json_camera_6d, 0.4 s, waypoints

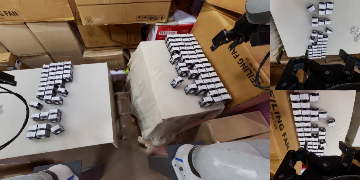R 367 -176 561, -9 32 94, -98 14 -14, 88. L -516 -19 514, -10 24 97, -99 9 -12, 87. Camera 914, 7 -44 -89
{"right": {"position": [0.367, -0.176, 0.561], "rotation": [0.176, 0.936, -0.306, -0.980, 0.138, -0.141], "gripper": 0.088}, "left": {"position": [-0.516, -0.019, 0.514], "rotation": [0.112, 0.968, -0.227, -0.989, 0.085, -0.124], "gripper": 0.087}}

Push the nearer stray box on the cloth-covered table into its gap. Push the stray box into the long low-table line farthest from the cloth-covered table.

{"right": {"position": [0.367, -0.176, 0.558], "rotation": [0.178, 0.936, -0.303, -0.980, 0.140, -0.142], "gripper": 0.088}, "left": {"position": [-0.549, -0.005, 0.561], "rotation": [0.116, 0.945, -0.307, -0.989, 0.081, -0.124], "gripper": 0.087}}
